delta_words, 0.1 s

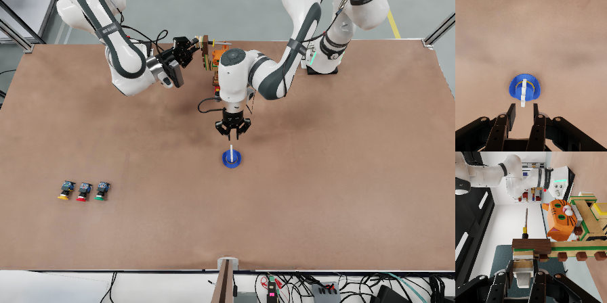R -144 642 694, 76 4 64, -3 100 -2, 31. L 6 778 339, 1 97 -26, 99 2 11, 30. Camera 928, -2 94 33, 100 2 0

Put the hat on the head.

R right 0 close 31 L left 5 down 22 near 6 cw 4 tipright 1 close 1
